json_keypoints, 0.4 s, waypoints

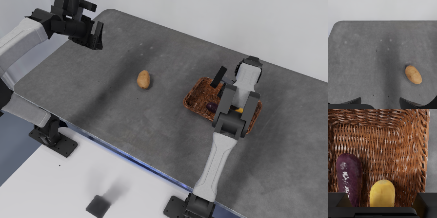R 483 -265 39, 13 28 -95, 99 -4 13, 34. L 332 307 242, 74 1 -67, 0 -100 -2, 74. Camera -221 -313 895, 52 28 -81, 48 -88 0
{"right": {"points": [467.1, -298.6, 152.8, 455.9, -263.9, 35.3, 509.7, -265.9, 42.1]}, "left": {"points": [243.1, 306.1, 322.5, 331.7, 260.3, 240.9, 332.2, 354.2, 242.7]}}

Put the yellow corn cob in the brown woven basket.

{"right": {"points": [468.9, -295.8, 148.5, 476.5, -259.2, 34.0, 496.3, -259.9, 36.9]}, "left": {"points": [243.2, 306.1, 322.5, 331.7, 260.2, 240.8, 332.1, 354.2, 242.5]}}
